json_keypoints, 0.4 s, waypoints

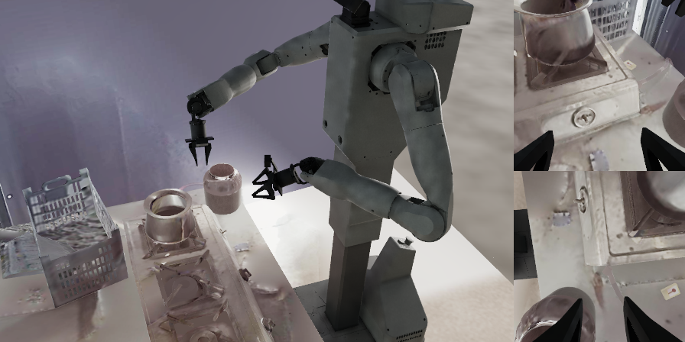R 579 -168 314, 4 41 -91, 99 -10 0, 33. L 429 14 285, 85 -31 -42, -34 -94 0, 69. Base. Head 0 54. Camera 900 1446 1393, -26 -78 -56, -95 32 0
{"right": {"points": [573.9, -217.0, 423.0, 552.7, -165.2, 313.6, 605.8, -170.7, 313.7]}, "left": {"points": [327.0, 50.8, 335.9, 414.0, -28.3, 285.2, 444.5, 55.7, 285.2]}, "base": [0.0, 0.0, 0.000], "head": [0.000, 0.942]}

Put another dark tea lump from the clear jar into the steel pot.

{"right": {"points": [536.5, -257.6, 408.7, 515.7, -207.1, 298.5, 568.9, -214.2, 298.3]}, "left": {"points": [327.7, 52.0, 336.5, 414.8, -26.9, 285.8, 445.1, 56.6, 285.8]}, "head": [0.000, 0.940]}
